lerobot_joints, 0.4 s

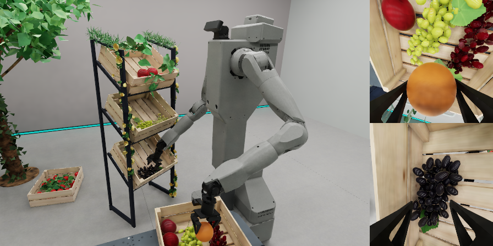R joints -3 -21 17 48 18 -21 13, 480 -385 482, 42 -10 -90, 56 -76 34, 71. L joints -9 50 -17 -81 -41 13 51, 411 531 660, 18 12 -98, -97 -11 -19, 81. Camera 750 1244 1466, -31 -89 -34, -95 33 0
{"right_j1.pos": -3.2, "right_j2.pos": -20.7, "right_j3.pos": 16.7, "right_j4.pos": 48.2, "right_j5.pos": 17.6, "right_j6.pos": -20.6, "right_j7.pos": 12.8, "right_grip.pos": 79, "left_j1.pos": -8.6, "left_j2.pos": 49.7, "left_j3.pos": -17.4, "left_j4.pos": -81.1, "left_j5.pos": -40.5, "left_j6.pos": 12.7, "left_j7.pos": 51.3, "left_grip.pos": 90}

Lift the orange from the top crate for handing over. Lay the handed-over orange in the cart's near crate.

{"right_j1.pos": 1.0, "right_j2.pos": -23.1, "right_j3.pos": 16.6, "right_j4.pos": 54.5, "right_j5.pos": 17.7, "right_j6.pos": -23.7, "right_j7.pos": 13.9, "right_grip.pos": 80, "left_j1.pos": -5.5, "left_j2.pos": 46.7, "left_j3.pos": -19.7, "left_j4.pos": -73.5, "left_j5.pos": -42.1, "left_j6.pos": 9.2, "left_j7.pos": 47.2, "left_grip.pos": 74}
